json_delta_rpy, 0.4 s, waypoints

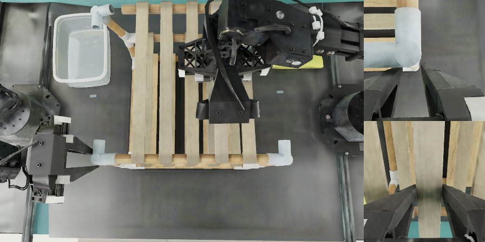R 33 -61 284, 1 -2 -100, -1 100 -2, 23. L -131 189 250, 0 -65 -76, -100 1 -1, 18. Camera -163 -1 811, 20 2 -98, 1 -100 -2

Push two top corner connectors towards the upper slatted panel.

{"right": {"position": {"x": 0.0, "y": -0.2, "z": 0.1}, "rotation": {"roll": 0.0, "pitch": -0.1, "yaw": 0.0}, "grip": 0.00}, "left": {"position": {"x": 0.4, "y": -6.1, "z": 2.3}, "rotation": {"roll": -0.2, "pitch": 0.2, "yaw": 0.4}, "grip": 0.22}}
